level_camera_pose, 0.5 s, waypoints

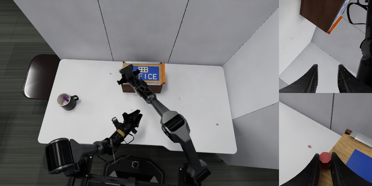R -97 851 483, -49 50 72, 83 1 56, 14. L -5 814 212, 62 19 76, -33 -82 47, 26. Camera 996, 0 93 38, 100 0 0
R476713371451550572583501556014 L499704303562519576467418547026

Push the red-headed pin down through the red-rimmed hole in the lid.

R476714371452550572583501556036 L499704303562519576468418547027
